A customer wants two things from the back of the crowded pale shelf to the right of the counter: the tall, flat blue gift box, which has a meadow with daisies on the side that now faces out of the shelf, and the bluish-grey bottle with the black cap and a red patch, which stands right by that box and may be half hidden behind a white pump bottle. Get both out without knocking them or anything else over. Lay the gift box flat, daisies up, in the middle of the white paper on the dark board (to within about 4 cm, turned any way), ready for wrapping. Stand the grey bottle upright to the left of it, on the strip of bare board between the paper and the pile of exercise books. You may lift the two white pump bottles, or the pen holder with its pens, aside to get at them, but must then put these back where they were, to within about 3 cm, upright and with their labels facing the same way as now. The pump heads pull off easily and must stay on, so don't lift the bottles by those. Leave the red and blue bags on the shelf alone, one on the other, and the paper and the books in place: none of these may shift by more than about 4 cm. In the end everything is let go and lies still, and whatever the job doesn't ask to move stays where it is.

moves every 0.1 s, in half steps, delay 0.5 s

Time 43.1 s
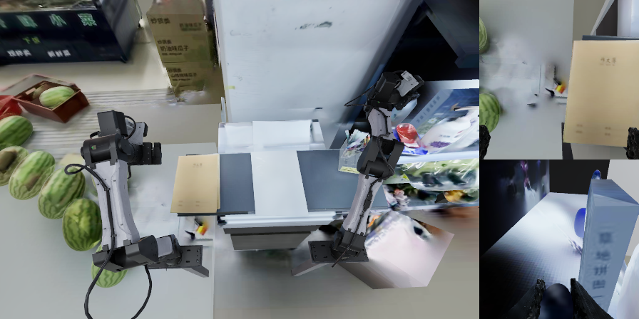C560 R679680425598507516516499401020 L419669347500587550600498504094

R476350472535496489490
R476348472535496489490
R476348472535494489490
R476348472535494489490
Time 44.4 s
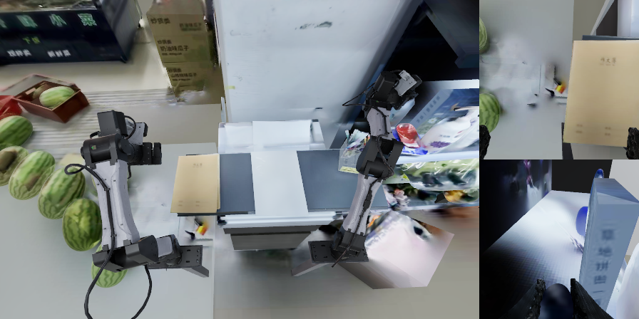C560 R677680426598508517517498402020 L419669347500587550600498504094

R470372472525498492490
R452294445543498487490
R454296445541500487490
R458302447541500487490
R457282439549500484490
R467308440545502487490
R474328444541502487490
R478348449539502487490
R479362455535502489490
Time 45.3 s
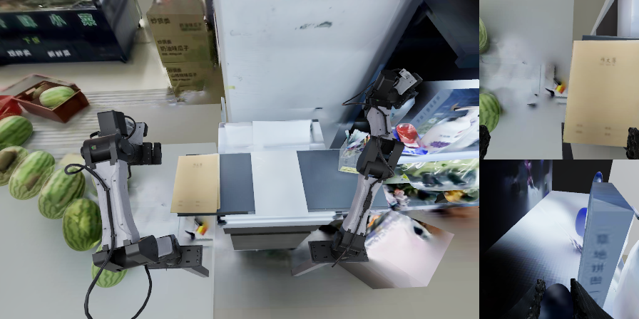C560 R675676425598507518518498402020 L419669347500587550600498504094

R479366457535502489490
R479364457535500489490
R479364457535500489490
R479364457535500489490
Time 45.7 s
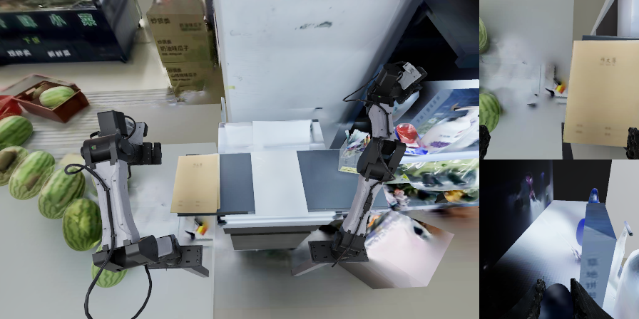C560 R673667423598505518518503402020 L419669347500587550600498504094

R479364457535500489490
R469364464535498489490
R440364478535488489490
R396364500533476490490
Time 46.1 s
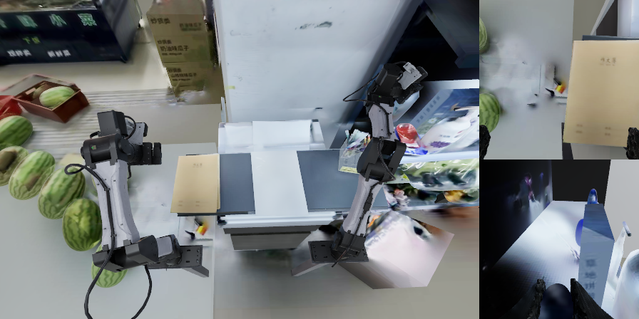C560 R673667423598505518518503402020 L419669347500587550600498504094

R341368524531458492490
R289366544529442492490
R336368528532452494490
R311368526532442494490
R279374516530432496490
R227382500526418496490
R287376492528434498490
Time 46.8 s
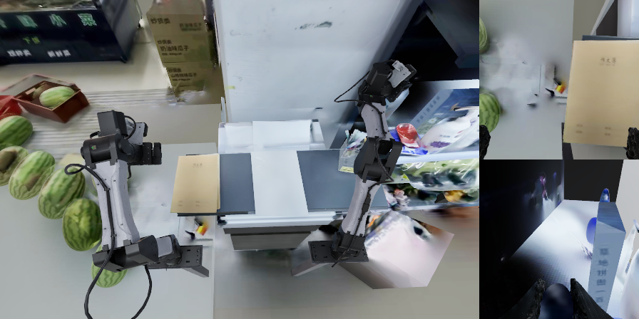C560 R659666427596505528527502404020 L419669347500587550600498504094

R248372479532424500490
R341370472534448501490
R311380444530438502490
R261384415528422504490
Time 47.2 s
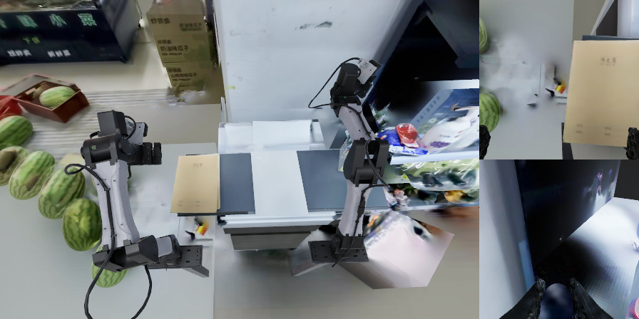C560 R626666437584507554554500416020 L419669347500587550600498504094

R312384420530436504490
R262380395531420508490
R348372423535444513490
R331384386531436512490
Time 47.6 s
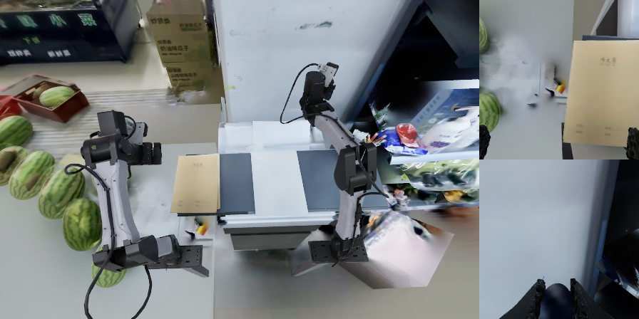C560 R587666439559510580581498441020 L419669347500587550600498504094

R307390352531426512490
R356390372531440514490
R328388346529428518490
R337388332530424522490
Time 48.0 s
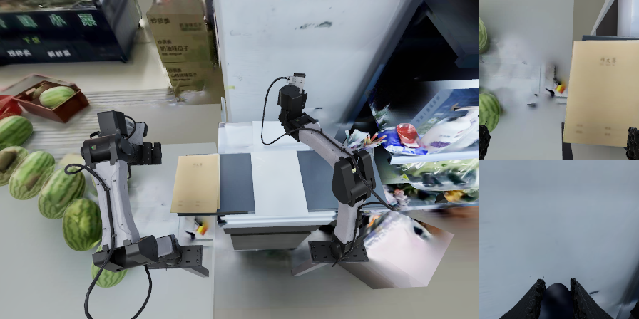C560 R550668429528513595596495473020 L419669347500587550600498504094

R353394308528424522490
R401388355530444522490
R414386364528446526490
R435386378528452528490
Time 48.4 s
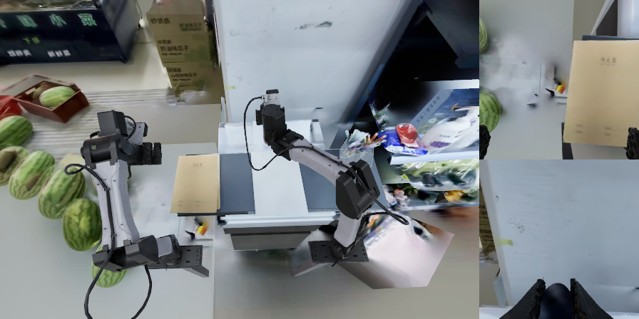C560 R522671412497516599600493504020 L419669347500587550600498504094

R453390385526458528490
R465386404526466530490
R479378437526476532490
R497374466527486534490
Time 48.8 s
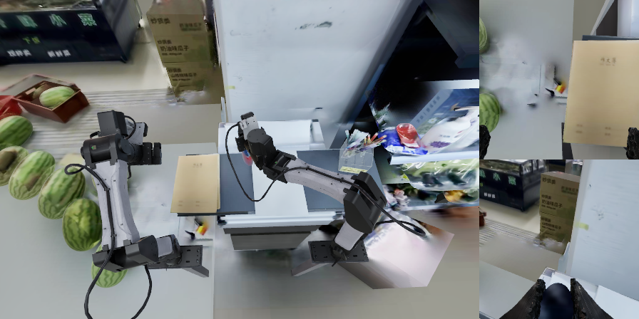C560 R497674388464519591592493538020 L419669347500587550600498504094

R507372481527490534490
R511374485526492532490
R511376483526492532490
R511376485524492532490
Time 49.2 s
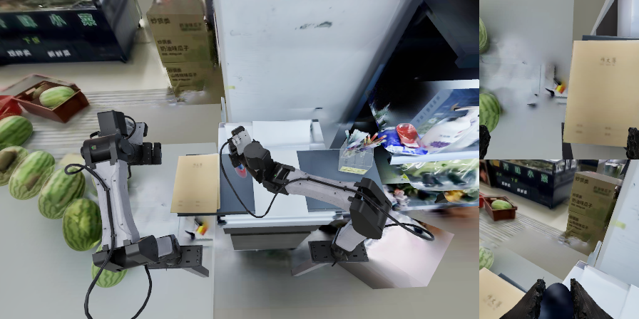C560 R488676374449521584584492553020 L419669347500587550600498504094

R511376485524494532490
R511376485524494532490
R511376485524494532490
R511382485524494532490
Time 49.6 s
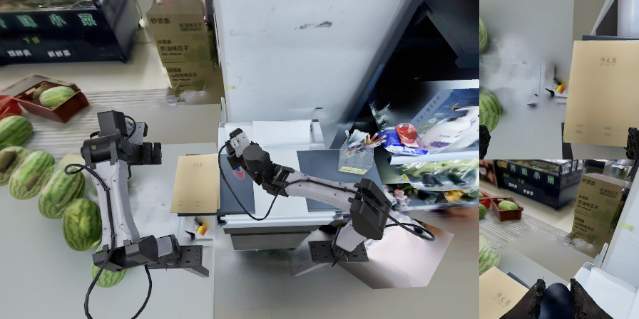C560 R486675372447520583583493555020 L419669347500587550600498504094

R511388485524494532490
R511410485524494530490
R507438487524494526490
R505468490522494524490
R503482490522494522490
R497486492524494522490
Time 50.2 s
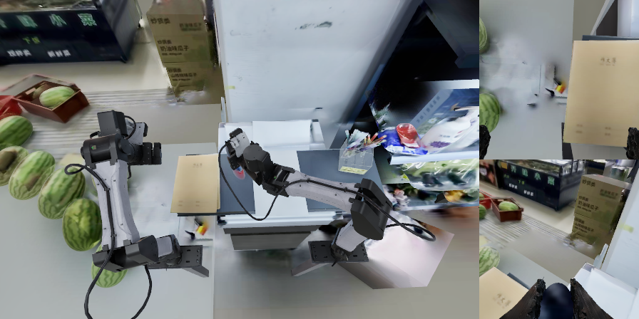C560 R487674372447519583583493555020 L419669347500587550600498504094

R492488497524494522490
R488490499522494522490
R488494499520494523490
R488488497518494521490
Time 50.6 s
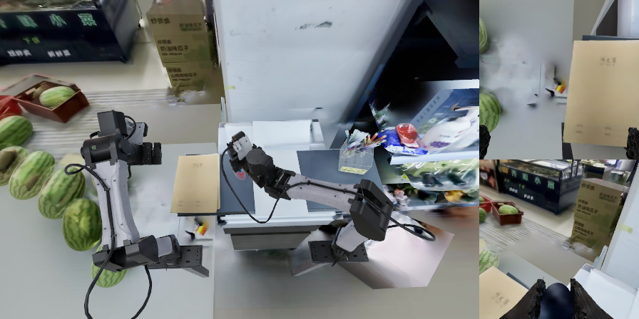C560 R488678371447517583583492555020 L419669347500587550600498504094

R488480497518494523490
R490488497515494519490
R492498497513494517490
R492508497511494513490
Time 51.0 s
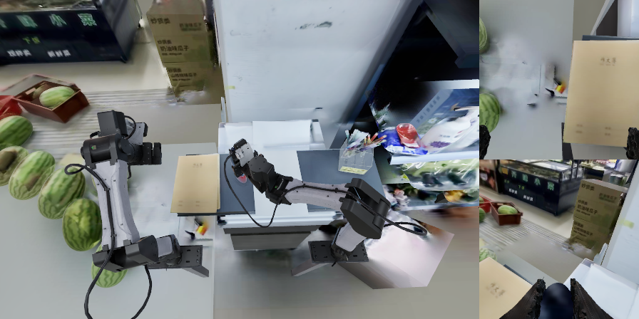C560 R489686371446515583583491555020 L419669347500587550600498504094

R492518495509494509490
R492524495506494506490
R494530494504494504490
R494530494502494500539
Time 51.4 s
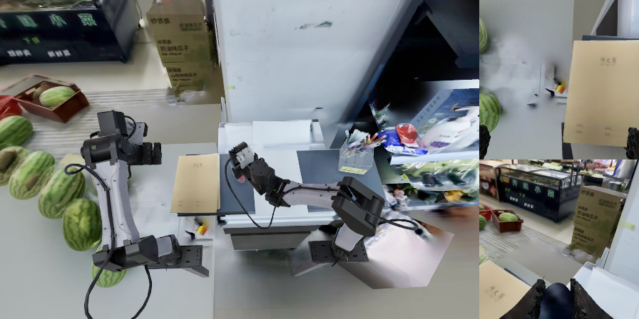C560 R489688371446509583583493555020 L419669347500587550600498504094

R496528494500494498539
R496530494500494496530
R496538494497494492500
R496544494495494490500
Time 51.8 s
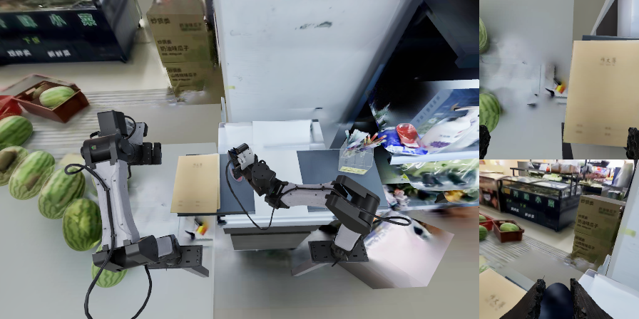C560 R488688371445503584583495555020 L419669347500587550600498504094

R498548494495496488500
R498548494495496488500
R499544490495496488500
R501538488495494488500
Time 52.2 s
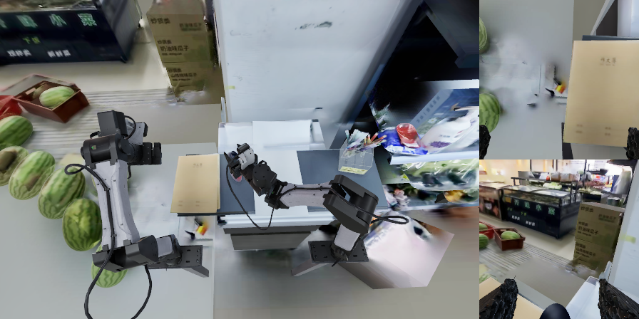C560 R488686371445498584584497555058 L419669347500587550600498504094

R508526477495494488508
R518510471495494488508
R527486458495496488512
R530464450495496490509
R534462443495496488513
R536478447493498484509
R537496453491500481512
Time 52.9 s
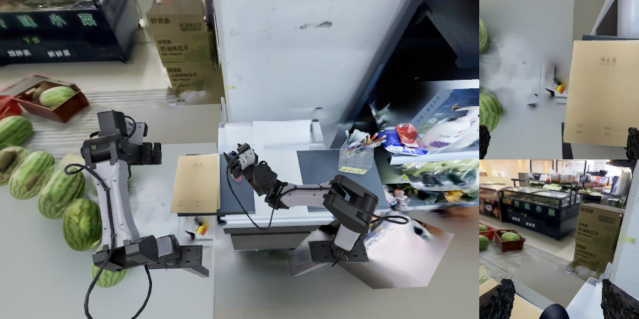C560 R489686371445498584584497555063 L419669347500587550600498504094

R535506457488500477508
R531516464488500477509
R528520468490502477505
R516532479490502479500
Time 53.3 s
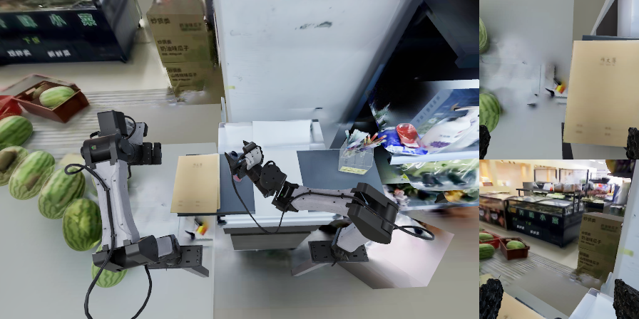C560 R493672364443493582582499557079 L419669347500587550600498504094

R507540487493502480500
R504542496493500482500
R504538496495500484500
R502536496495500484500
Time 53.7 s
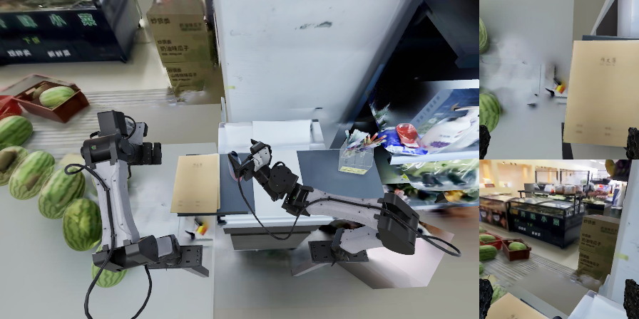C560 R498663358443494582582499557092 L419669347500587550600498504094

R502534496495500486500
R502532496495500486500
R502532496495500486500
R502532496495500486500
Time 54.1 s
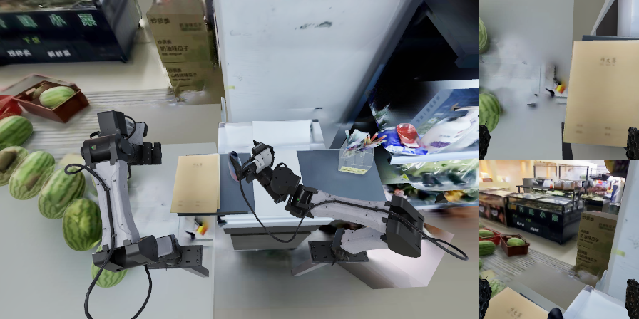C560 R499664356443496582582498557094 L419669347500587550600498504094

R502530496495500486500
R502530496495500488500
R502528494497500488500
R502528496497500488500
